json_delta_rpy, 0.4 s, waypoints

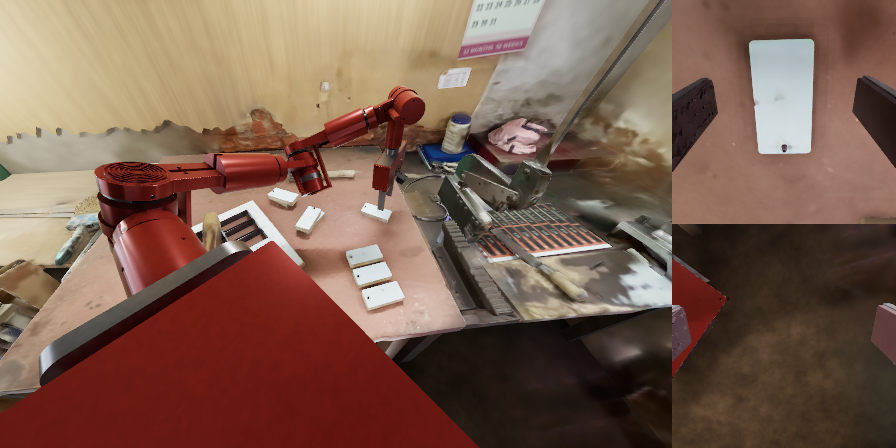R 369 -404 144, 22 4 -97, 61 -79 10, 94. L 596 319 84, 2 -6 -100, -95 -31 0, 73. Base. Head 46 47. Camera 95 42 559, 48 48 -74, 71 -70 1

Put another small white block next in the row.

{"right": {"position": {"x": -0.2, "y": 0.1, "z": 0.0}}, "left": {"position": {"x": -4.5, "y": 19.0, "z": -61.3}, "rotation": {"roll": 3.4, "pitch": 0.9, "yaw": 1.2}, "grip": 0.78}}
